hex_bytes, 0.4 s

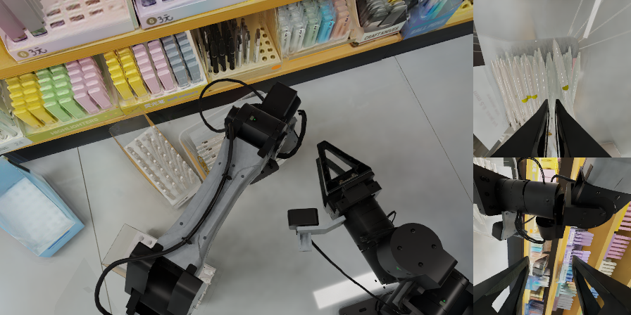R 135 540 175, -44 10 89, -18 -98 3, 65. L 22 733 234, -7 99 15, 49 17 -86, 12. Camera 792, 0 95 31, 100 0 0

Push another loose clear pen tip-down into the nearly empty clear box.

8008008008008008005667FD7FF82B7FB81280CE18
